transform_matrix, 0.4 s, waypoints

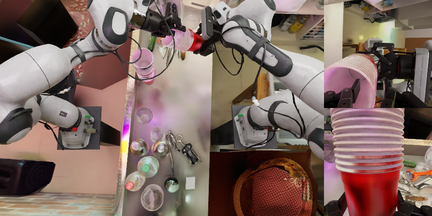R 284 -137 319, 0 58 -82, 100 0 0, 79. L 283 -63 429, 1 -82 -58, 1 -58 82, 45. Camera -196 2 1264, 20 1 -98, -1 -100 -1
right matrix: 0.003 1.000 0.004 0.284 0.818 -0.005 0.576 -0.137 0.576 0.002 -0.818 0.319; gripper: 0.079
left matrix: 1.000 0.006 0.012 0.283 0.013 -0.577 -0.816 -0.063 0.002 0.817 -0.577 0.429; gripper: 0.045

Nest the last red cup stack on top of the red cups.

right matrix: 0.003 1.000 0.004 0.285 0.818 -0.005 0.576 -0.137 0.576 0.002 -0.818 0.319; gripper: 0.050
left matrix: 1.000 0.001 0.027 0.281 0.023 -0.569 -0.822 -0.069 0.015 0.823 -0.568 0.433; gripper: 0.005
